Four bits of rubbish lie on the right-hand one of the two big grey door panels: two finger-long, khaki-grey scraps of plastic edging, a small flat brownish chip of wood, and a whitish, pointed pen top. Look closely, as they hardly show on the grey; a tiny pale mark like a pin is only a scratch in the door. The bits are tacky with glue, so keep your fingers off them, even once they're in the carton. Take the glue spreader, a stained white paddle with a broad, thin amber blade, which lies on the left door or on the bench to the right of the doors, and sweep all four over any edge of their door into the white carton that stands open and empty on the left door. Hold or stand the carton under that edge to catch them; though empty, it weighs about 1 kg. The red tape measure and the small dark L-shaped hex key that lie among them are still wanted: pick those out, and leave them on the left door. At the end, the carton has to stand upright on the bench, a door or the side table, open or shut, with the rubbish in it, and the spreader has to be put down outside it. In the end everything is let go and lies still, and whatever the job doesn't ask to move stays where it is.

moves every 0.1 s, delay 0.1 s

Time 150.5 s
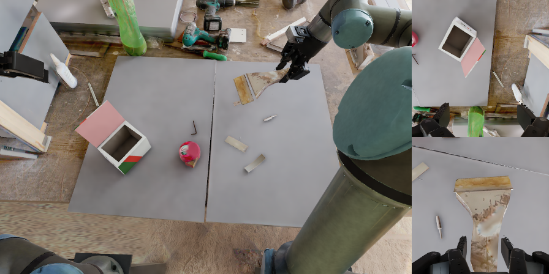C562 R566659391466594496480497598049 L413589332501589546400497506088

R567503508501466493490
R561503507501470494490
R538509504500482497490
R518516502500491499490
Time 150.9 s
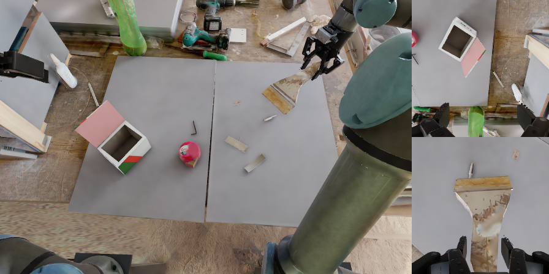C562 R589660393478596486442499582049 L413589332501589546400497506088

R503513500
R502506500
hold
hold
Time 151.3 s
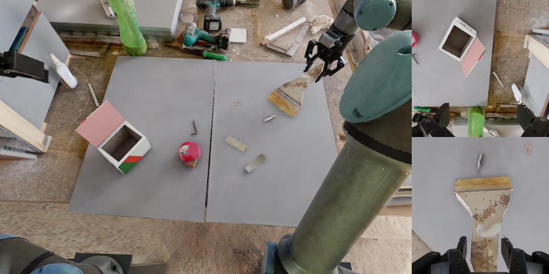C562 R592663394479596485439499579049 L413589332501589546400497506088

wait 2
R500504500500501500490 L503506502497496499500
R500508500500502500490 L507512505494492498500
R500511500500503500490 L515524510488483497500
R500510500500503501490 L520531513484478496500
R500507500501502499490 L525541517480472494500
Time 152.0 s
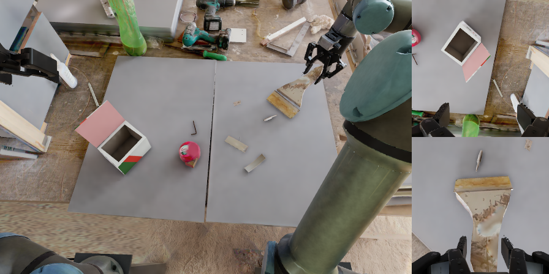C562 R592666394478596485440499580049 L416594334497593537400500492088

R500504501503501497490 L526545518480471493500
R496501496503501496490 L527553519483469494484
R491499493 L527557518486469495484
R483499485 L527562518490470495467
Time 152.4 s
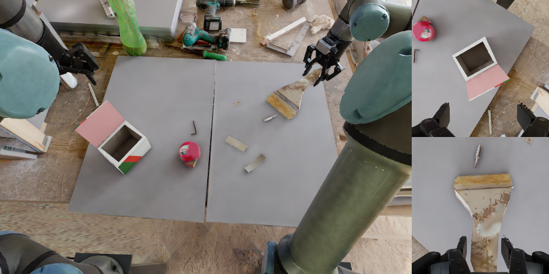C562 R592668393481597488442499581049 L426612341495599513410501456080

R479498482500502500490 L526564518493472495482
R474498477 L522559516496476496470
R474498476501503500490 L520552514496479497485
R472499475501503500490 L514537509497485498482
